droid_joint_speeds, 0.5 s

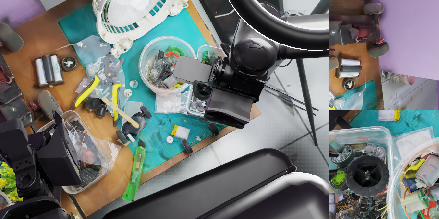R joints -47 -45 84 -99 -94 66 -34, 304 -186 72, 0 1 -100, 68 -73 -1, 15. L joints 14 13 -2 -123 11 55 -3, 465 213 180, 80 -16 -59, -19 -98 0, 105. Camera 168 58 1246, 16 -9 -98, -51 -86 0

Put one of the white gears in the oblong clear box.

[0.01, 0.03, 0.02, 0.05, 0.06, -0.02, 0.04, 0.74, 0.00, 0.00, 0.00, 0.00, 0.00, 0.00, 0.00, 0.00]
